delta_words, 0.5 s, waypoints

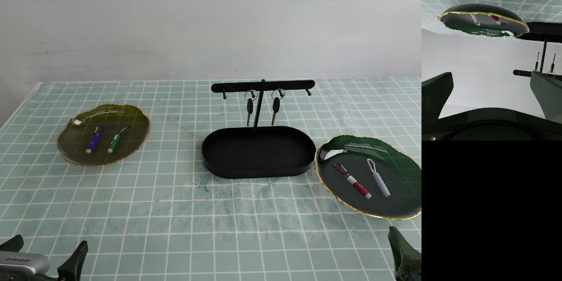R 328 381 171, 6 26 96, -99 10 3, 100. L -257 402 164, 7 36 93, -100 -3 9, 100. Camera 527, -1 71 70, 100 1 0

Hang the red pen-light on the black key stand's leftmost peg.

R right 1 up 9 away 22 tipnear 15 tipright 1 close 66
